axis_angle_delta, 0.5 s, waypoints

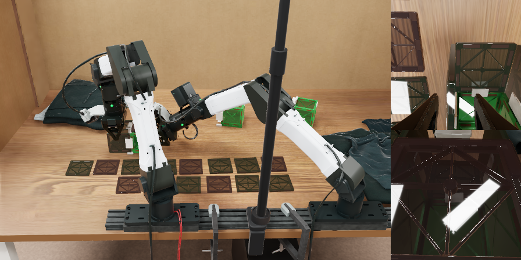R 359 308 45, 1 85 -53, 100 0 1, 77. L 325 412 76, 2 -2 -100, 100 0 2, 34. Camera -862 171 862, 84 -1 -54, -1 -100 0

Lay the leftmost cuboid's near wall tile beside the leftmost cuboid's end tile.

right position: 0.0 0.0 0.0; rotation: -0.05 -0.44 0.90 0.1; gripper: 6.8
left position: -0.2 -0.3 -0.3; rotation: 0.56 0.60 -0.58 1.7; gripper: 3.5
